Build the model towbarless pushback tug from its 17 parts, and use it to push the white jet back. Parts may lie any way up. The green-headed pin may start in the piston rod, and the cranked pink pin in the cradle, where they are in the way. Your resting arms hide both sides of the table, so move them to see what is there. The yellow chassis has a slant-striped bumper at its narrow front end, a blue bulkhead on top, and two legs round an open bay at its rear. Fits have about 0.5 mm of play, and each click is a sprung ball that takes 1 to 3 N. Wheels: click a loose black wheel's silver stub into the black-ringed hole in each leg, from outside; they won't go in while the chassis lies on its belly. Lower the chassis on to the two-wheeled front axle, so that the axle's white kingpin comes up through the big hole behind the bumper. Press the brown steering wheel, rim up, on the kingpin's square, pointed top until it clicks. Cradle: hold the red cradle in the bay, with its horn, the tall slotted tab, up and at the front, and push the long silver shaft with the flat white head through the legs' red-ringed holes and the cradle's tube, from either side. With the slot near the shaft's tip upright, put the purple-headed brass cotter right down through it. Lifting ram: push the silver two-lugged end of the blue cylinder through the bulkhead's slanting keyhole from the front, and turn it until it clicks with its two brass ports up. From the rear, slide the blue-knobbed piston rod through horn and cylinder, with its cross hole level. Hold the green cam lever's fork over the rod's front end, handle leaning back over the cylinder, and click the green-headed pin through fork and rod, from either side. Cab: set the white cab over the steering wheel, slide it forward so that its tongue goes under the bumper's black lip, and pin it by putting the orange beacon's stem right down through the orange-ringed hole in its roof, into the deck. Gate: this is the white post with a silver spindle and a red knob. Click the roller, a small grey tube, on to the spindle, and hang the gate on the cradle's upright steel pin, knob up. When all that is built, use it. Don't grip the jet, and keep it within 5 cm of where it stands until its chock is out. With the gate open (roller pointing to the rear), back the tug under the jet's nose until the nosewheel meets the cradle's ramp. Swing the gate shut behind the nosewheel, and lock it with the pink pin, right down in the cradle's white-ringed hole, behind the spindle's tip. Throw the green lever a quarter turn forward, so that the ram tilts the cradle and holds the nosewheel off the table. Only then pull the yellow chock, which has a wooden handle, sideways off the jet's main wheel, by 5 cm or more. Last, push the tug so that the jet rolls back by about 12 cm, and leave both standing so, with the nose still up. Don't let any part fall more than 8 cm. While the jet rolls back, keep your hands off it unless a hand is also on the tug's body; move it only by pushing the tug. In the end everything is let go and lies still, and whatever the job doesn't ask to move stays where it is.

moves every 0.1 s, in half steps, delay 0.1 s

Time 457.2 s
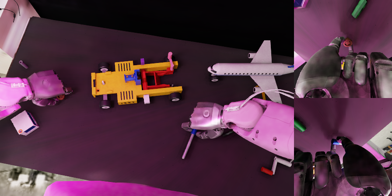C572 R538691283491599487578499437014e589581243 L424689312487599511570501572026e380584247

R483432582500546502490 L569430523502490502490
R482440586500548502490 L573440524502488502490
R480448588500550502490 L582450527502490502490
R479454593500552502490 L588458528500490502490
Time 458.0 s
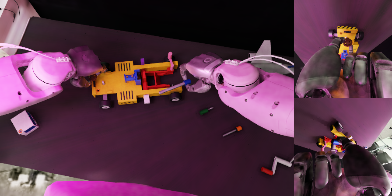C572 R530672323481598499512502401014e584578247 L457674323483598511557501582026e391580259

R484518560500534500490 L521532505
R490526534500518500490 L508520501
R496516515500508500490 L502508500
R496504503
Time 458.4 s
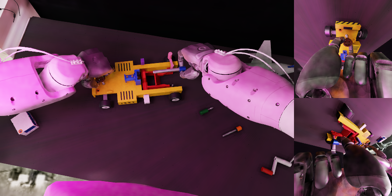C572 R528675332481598503494502400014e578583251 L460679324483598510556501583026e395582262

hold
hold
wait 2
L500504500500498498490
L500506498501496496490
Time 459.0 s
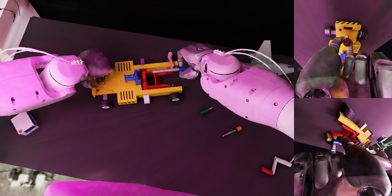C572 R528675332481598503494502400014e578583251 L460679324483598510556501583026e395583262

L500506498501496496490
L500504500
L500504500
L500506500
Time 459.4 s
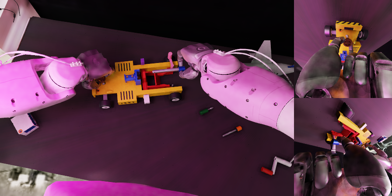C572 R528675332481598503494502400014e578583251 L460680324485598510554500584026e395584262

L500508500
L500508500
L500506500
L500506500
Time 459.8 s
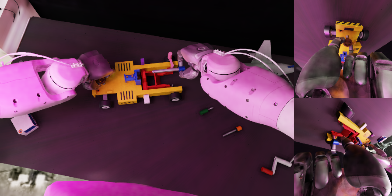C572 R528675332481598503494502400014e578583251 L460682324485598510554500584026e395584262

L500506500
L500508500
L500508500
L498508500
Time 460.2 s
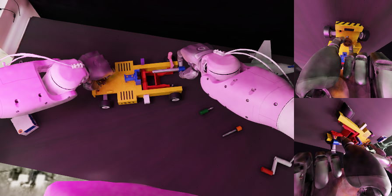C572 R528675332481598503494502400014e578583251 L460683324485598510554500584026e396585263

L498508500
L500506498
L500506500
L500508500
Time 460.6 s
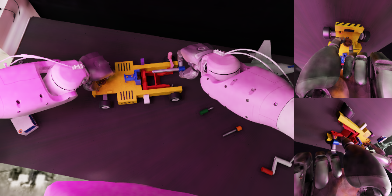C572 R528675332481598503494502400014e578583251 L460684324485598510554499584026e396586263

L500508500
L500506500
hold
L500500500
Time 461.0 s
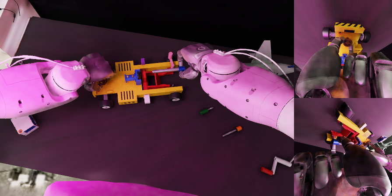C572 R528675332481598503494502400014e578583251 L461685324486598510554499584026e397586263

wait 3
L500500500500500500527
L500500500500500500527
L500500500500500500521
hold
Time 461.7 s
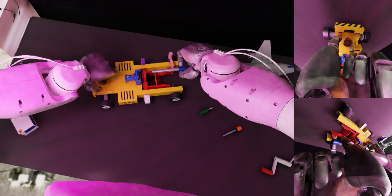C572 R528675332481598503494502400014e578583251 L461685324485598510554499584047e397586263

hold
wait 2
L502490498
L502480498
L504464497
